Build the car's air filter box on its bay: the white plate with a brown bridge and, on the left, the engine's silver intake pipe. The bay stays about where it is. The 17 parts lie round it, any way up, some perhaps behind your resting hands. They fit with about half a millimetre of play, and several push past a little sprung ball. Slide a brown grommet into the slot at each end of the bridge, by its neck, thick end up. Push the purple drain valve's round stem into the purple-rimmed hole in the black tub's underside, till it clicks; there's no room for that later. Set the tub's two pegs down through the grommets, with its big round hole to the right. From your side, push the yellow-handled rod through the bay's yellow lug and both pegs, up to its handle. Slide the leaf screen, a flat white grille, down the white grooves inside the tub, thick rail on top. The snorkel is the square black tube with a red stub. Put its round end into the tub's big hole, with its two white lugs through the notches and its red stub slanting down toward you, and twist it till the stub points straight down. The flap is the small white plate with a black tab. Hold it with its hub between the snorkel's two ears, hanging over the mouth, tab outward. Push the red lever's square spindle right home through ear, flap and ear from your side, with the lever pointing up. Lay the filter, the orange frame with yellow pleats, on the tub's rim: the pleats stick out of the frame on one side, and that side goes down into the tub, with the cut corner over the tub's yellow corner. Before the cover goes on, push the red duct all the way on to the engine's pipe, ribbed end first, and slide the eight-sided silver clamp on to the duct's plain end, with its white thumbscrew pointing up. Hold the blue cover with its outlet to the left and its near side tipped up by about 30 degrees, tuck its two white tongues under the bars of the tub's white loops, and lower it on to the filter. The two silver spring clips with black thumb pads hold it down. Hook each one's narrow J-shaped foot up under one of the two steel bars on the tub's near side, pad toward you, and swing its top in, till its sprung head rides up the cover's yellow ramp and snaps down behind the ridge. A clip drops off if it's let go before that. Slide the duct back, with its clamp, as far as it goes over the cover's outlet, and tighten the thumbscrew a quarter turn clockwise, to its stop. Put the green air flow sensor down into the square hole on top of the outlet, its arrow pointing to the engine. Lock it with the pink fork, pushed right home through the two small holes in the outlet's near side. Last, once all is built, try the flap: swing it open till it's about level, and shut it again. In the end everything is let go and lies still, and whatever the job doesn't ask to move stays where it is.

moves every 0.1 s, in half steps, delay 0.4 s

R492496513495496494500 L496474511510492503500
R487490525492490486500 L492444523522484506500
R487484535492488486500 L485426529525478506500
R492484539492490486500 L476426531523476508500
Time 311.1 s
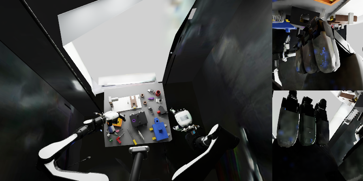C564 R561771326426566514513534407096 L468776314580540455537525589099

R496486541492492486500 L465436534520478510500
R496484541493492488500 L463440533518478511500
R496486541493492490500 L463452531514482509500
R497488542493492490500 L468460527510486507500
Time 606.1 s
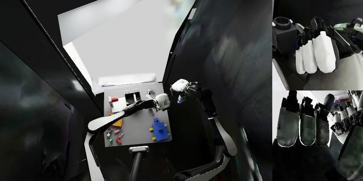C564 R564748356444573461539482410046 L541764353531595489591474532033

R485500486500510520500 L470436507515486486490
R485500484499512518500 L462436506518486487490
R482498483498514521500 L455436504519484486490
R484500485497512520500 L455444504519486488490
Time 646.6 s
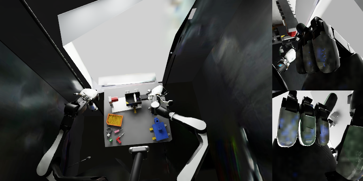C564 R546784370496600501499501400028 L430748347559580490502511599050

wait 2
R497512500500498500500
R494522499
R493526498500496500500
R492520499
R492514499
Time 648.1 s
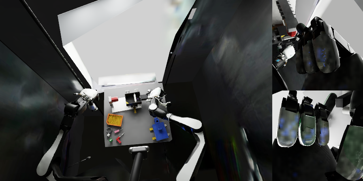C564 R544791369497600501500501400027 L430748347559580490502511599050

R498500501500500503486
R497500500500500503492
R500498500500500500492
R498498501500500500492
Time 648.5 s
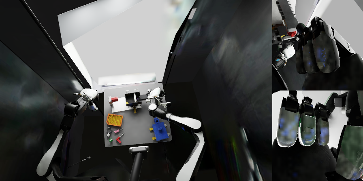C564 R544791369497600501500501400012 L430748347559580490502511599050

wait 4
L513514478504508505500
L529528455507516510500
L526524458503514508500
L523524455502512506500
L525528451506514508500
L531532441504516509500
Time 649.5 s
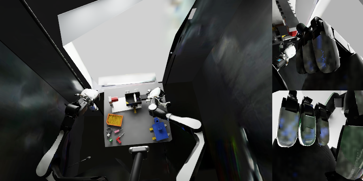C564 R544791370497600501501501400012 L434750344557582489508508599050

L536530438504518509473
L537530439506518511473
L534528442504516509483
L534528442504516509494
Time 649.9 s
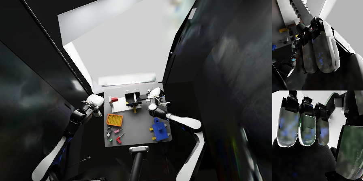C564 R543791369497600501500501400012 L440755335552584486517506598050

L535528441506516508500
L532526446504516509500
L527522452503516510500
L519518463503512508500
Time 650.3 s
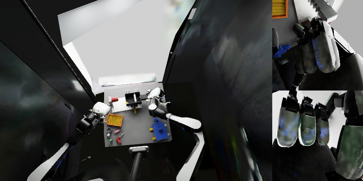C564 R543791369497600501500501400012 L446760326546587484525504597028

L516516468503512508500
L511514472503512508500
L512512473502508506500
L513514475502510506500
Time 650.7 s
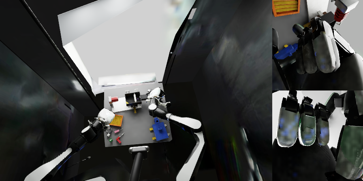C564 R543791369497600501500501400012 L453764316541589483533502594028

L518516474502510506500
L517518472503510508500
L517518472503510508500
L517520467503512508500
